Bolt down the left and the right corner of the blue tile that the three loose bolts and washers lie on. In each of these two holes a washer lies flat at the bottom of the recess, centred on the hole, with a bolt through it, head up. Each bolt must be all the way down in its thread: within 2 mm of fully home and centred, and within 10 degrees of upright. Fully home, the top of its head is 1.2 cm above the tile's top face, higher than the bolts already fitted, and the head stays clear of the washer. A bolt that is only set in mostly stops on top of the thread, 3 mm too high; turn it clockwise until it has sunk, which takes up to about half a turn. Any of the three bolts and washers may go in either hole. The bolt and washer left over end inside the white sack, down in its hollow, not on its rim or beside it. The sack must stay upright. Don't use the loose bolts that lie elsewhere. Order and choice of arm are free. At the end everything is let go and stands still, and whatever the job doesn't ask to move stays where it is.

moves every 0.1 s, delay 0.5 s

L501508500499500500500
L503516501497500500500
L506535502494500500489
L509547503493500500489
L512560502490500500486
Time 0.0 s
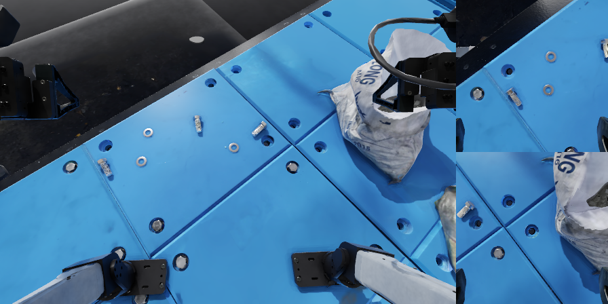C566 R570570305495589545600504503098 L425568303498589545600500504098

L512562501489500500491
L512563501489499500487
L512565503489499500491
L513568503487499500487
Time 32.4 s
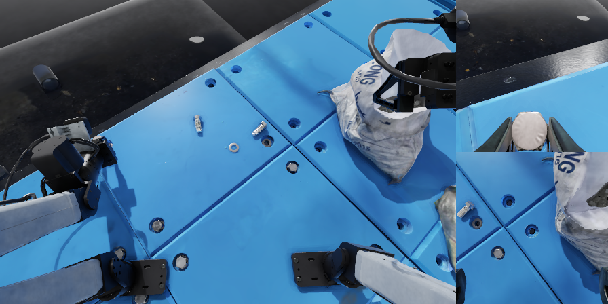C566 R570570305495589544600504503098 L408631318473554580595499532026

L502517496494500498490
L501518498495500498490
L500518501497500499490
L499519502497500499490
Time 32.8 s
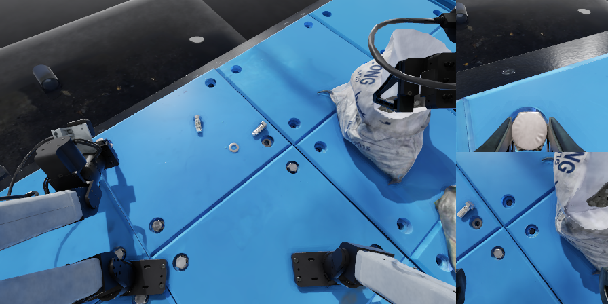C566 R570570305495589544600504503098 L408634318474556579595499532026

L499518502497500499490
L500513501
L500508501
L500506500
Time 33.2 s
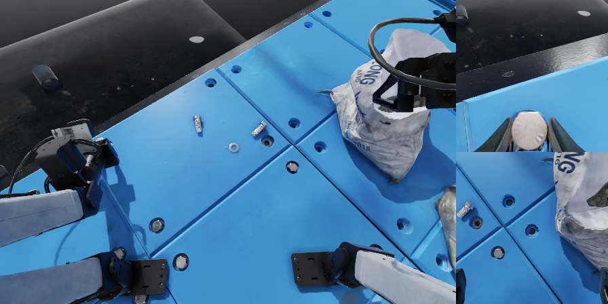C566 R570570305495589544600504503098 L408634319473554580595499532026

L500505501
L500505500
L500505500
L500505500
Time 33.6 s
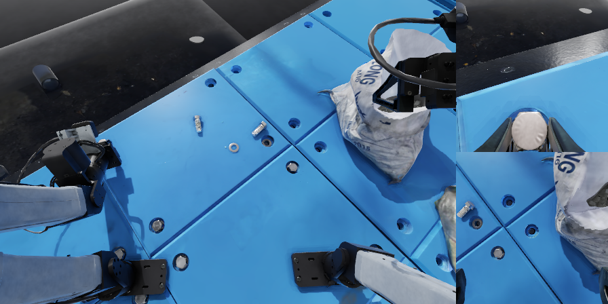C566 R570570305495589544600504503098 L408637319473555579595499533026

L500504501
L500502501
hold
hold
L500501500500500500538
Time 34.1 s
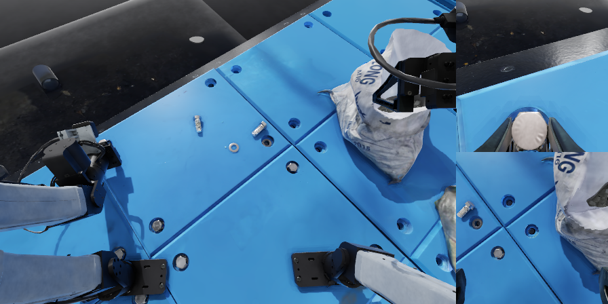C566 R570570305495589544600504503098 L408638319473556579595499533026

L500501500500500500538
L500500500500499500523
L499498500
L498498500
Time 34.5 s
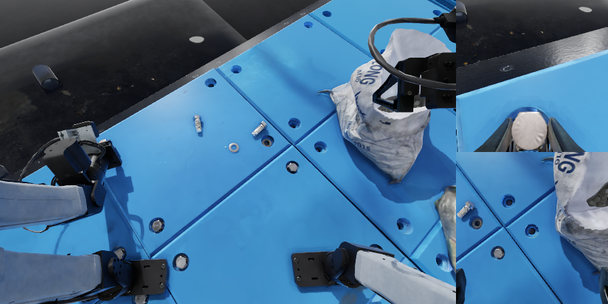C566 R570570305495589544600504503098 L408638319474556579595499532026

L498498500
L498496500498494499500
L498494500495490498500
L497488500490479495500
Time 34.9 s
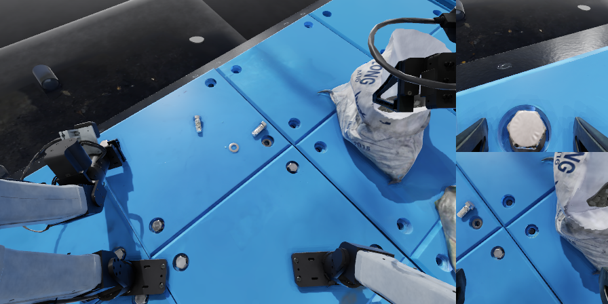C566 R570570305495589544600504503098 L408639319475557578595499532063

L495483500487469492500
L492482501487459490500
L488481503489453489500
L486482506492450488500
L487487507494449487500
L491492507497449484500
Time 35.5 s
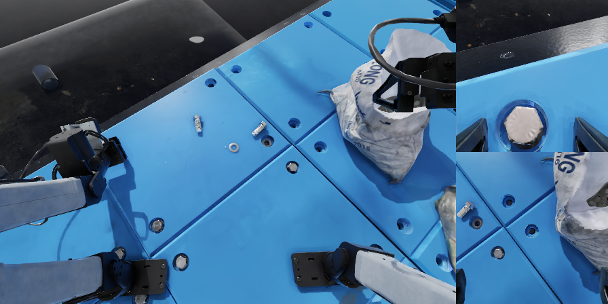C566 R570570305495589544600504503098 L410639318469572563590500544063

L494494508499449482500
L495496509501450480500
L497499509502450478500
L499504507504450476500
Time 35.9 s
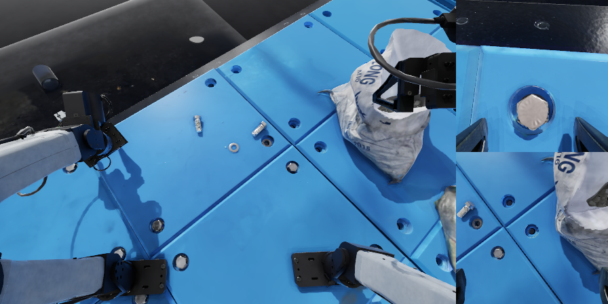C566 R570570305495589544600504503098 L408636316460588526563506578063

L502507507506451474500
L504511505506460478500
L505513505505469482500
L506512503503479488500
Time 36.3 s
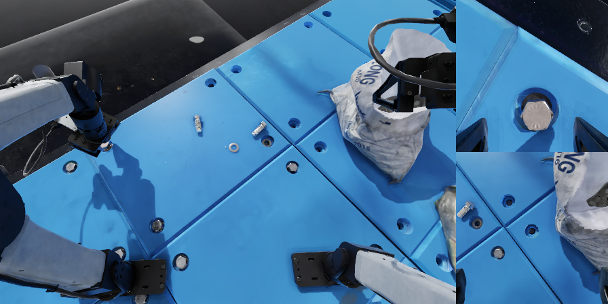C566 R570570305495589544600504503098 L407635317472596501521505598063

L504509503502486491500
L502505503502491495500
L500504502501495497500
L499503502500497499500
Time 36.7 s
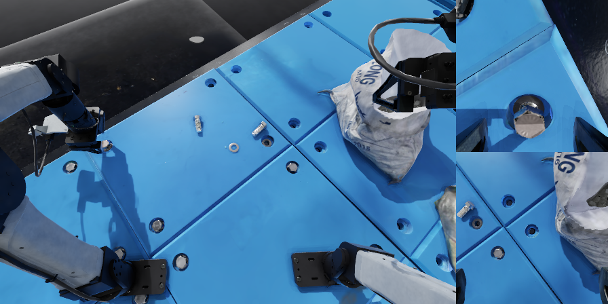C566 R570570305495589544600504503098 L406637318494600498479501598063

L498504501
L498503501
L498502501
L498501502
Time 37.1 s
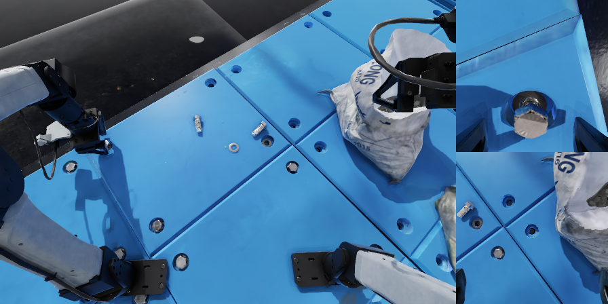C566 R570570305495589544600504503098 L408639318501600499469501595063

L498500502
L499500502
hold
hold
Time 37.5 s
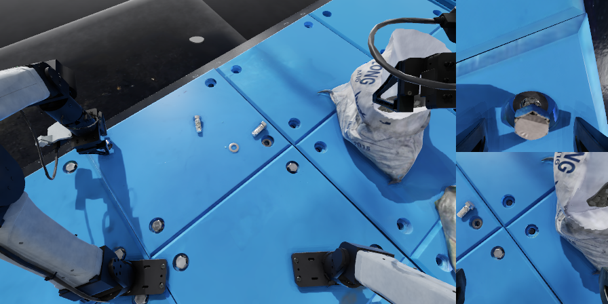C566 R570570305495589544600504503098 L408639317501600498468502595063

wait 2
L500500500500500500460
L500502500500500500460
L500501500500500500476
L500501499500500500494
L500501499500500500495
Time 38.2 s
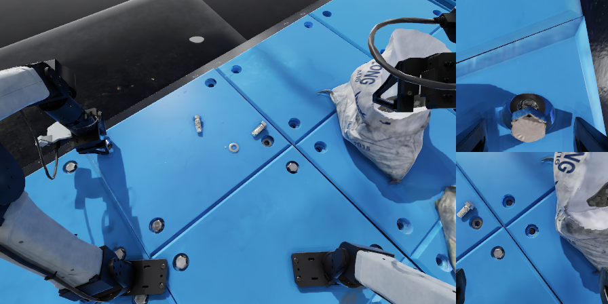C566 R570570305495589544600504503098 L408640318501600499467502594063

L500501499500500500495
L500506499500523500505
L500508499500546500500
L500509498500565500500
